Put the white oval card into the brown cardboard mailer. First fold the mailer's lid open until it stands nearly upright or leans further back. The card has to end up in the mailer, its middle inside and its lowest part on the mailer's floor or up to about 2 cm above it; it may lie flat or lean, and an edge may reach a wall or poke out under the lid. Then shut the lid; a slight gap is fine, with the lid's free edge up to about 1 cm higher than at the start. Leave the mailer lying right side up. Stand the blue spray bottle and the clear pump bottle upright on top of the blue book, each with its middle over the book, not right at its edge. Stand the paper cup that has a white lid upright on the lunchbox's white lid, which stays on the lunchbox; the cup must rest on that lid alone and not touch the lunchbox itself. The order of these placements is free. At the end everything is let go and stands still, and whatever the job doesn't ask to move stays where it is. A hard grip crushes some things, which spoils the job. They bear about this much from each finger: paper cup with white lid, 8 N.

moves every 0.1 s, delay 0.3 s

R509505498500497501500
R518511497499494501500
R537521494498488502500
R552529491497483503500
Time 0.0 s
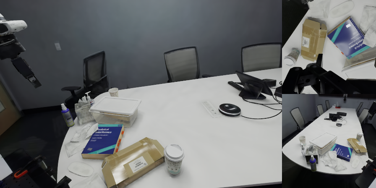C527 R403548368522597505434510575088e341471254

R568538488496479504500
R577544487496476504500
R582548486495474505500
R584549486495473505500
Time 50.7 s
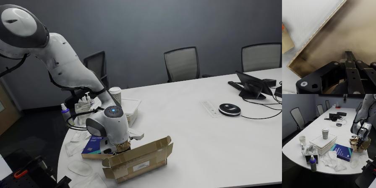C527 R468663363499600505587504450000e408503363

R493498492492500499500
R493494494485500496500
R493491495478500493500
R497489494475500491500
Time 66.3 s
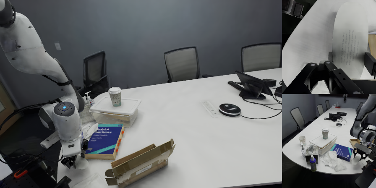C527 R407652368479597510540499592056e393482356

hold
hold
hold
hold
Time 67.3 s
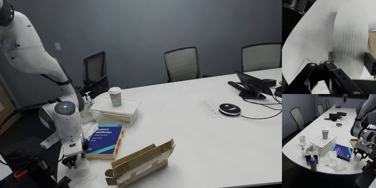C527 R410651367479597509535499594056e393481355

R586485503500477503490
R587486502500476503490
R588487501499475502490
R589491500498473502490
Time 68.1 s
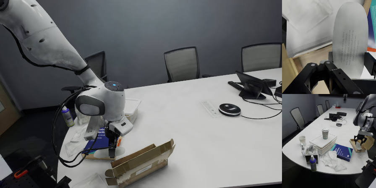C527 R456638369478598500486497599056e403481349

R546532495496484502490
R534545496496490502490
R521558495496494502490
R512566496496496503490
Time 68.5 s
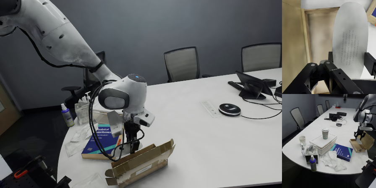C527 R476636369479598496464496593056e411486349

R508565497497498502490
R508561499
R508551500
R508543500e520535500
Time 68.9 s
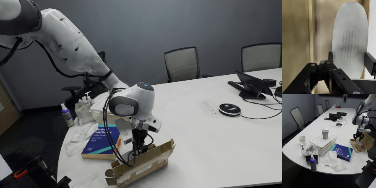C527 R481647368479597492458498591056e417496353

R508531500e517525497
R507522500
R507516499500500501514
R506513498500500501514
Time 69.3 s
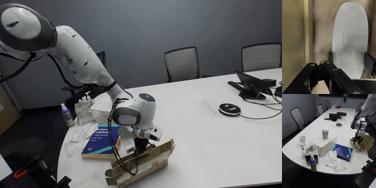C527 R481659368478597490457499591056e420505355

R504503498499500501514
R503492496499499501508
R502470496499500500500
R500450496500500499500
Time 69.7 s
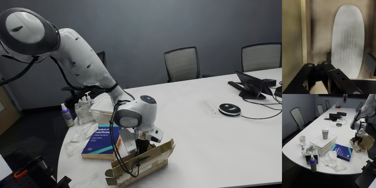C527 R483660369478597492458498591066e422507355

R497426493501500495500
R491410488502501492500
R485405485503501490500
R481407484504501489500
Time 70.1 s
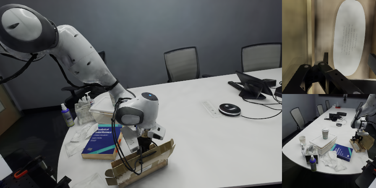C527 R486655369481598492457499590070e421503353

R478421483504501490500e458427457
R478434484503502491500e463439456
R479452486502502494500
R481465488502502496500
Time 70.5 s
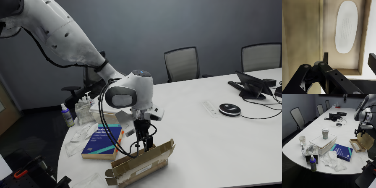C527 R490629368492600496456500590070e412485347

R484479491501502498500
R487489493
R489496494
R491498495498503499500
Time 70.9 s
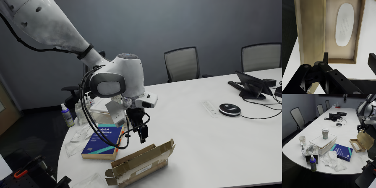C527 R487615366499600500456499590070e405472337

R492499495498503499500
R493498496
R493497497
R495497498
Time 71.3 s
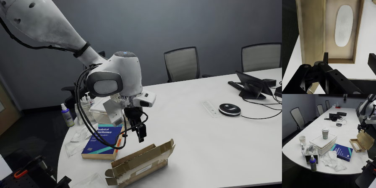C527 R486614365499600501456499590070e404470335

R497497499
R500498499
hold
hold
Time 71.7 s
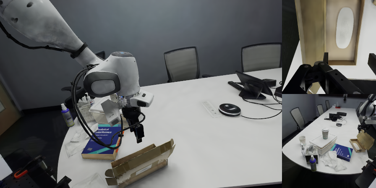C527 R484613364500600499458501591070e403470335

hold
hold
R505502490
R509502480
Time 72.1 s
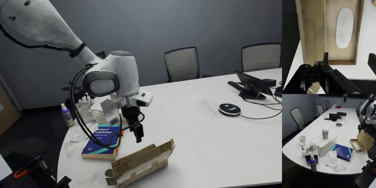C527 R484613364500600499458501591070e403469334

R516503465500498500500
R522504454
R520511457501497500500
R517519466501497500500
R509528484501497500500
R504537498501497500500
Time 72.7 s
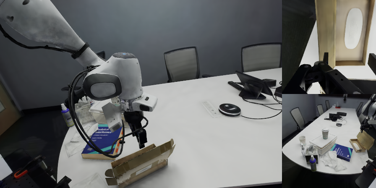C527 R488613355500600499459501591070e405469333

R497531517501497500500
R492522530
R486514547
R482509560
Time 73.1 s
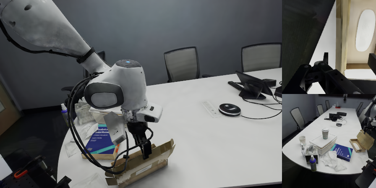C527 R490618348500600499458501591070e408471332

R478516567
R477525569
R479540562
R483552556e511539539
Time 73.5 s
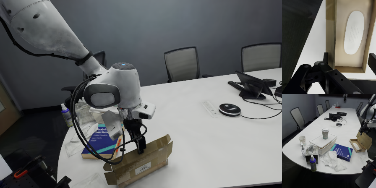C527 R484621359500600499455501590070e407473337

R489560543e517545538
R494563534
R500559523
R504553517
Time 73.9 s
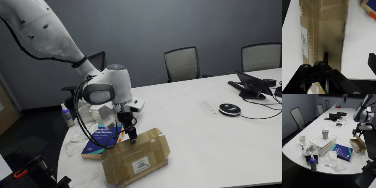C527 R475628378501600500455500589070e405477345

R507542512501503501500
R507534509502503501500
R506527508502502502500
R504524507502502502500
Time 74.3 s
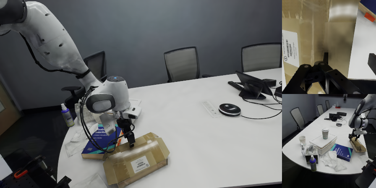C527 R472642384501600498455502589070e407487352

R504522507
R503522507
R502520506
R502517505
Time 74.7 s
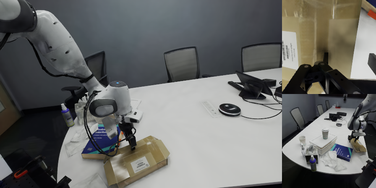C527 R472647385501600498455502589070e410491354

R502504505
R502492505
R497472512502501501490
R490455517502501501490
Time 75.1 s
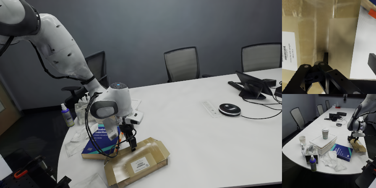C527 R472649385501600498456502590070e410493355

R473448533501499502492
R456448545500498504500
R443455554499498504500
R437463557498498504500
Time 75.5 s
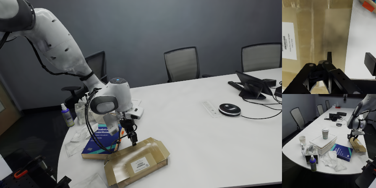C527 R474642390503600500456501590060e407489354

R434470555498498503500e464483500
R433474552498498503500e467487499
R432476548498498503500
R431477547498497503500
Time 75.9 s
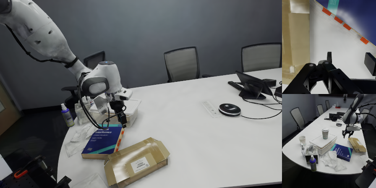C527 R459627408502600502453500588060e395481354

R429478546497497503500
R428479546497497502500
R428480545497497502500
R427481544497497502500
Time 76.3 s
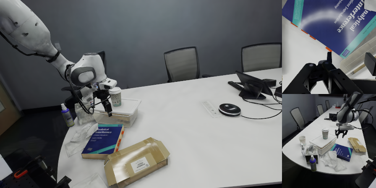C527 R438619425502600502450499586060e384477353

R427483542497497502500
R426484541497497501500
R424486539497497501500
R422488537497497501500e480509508
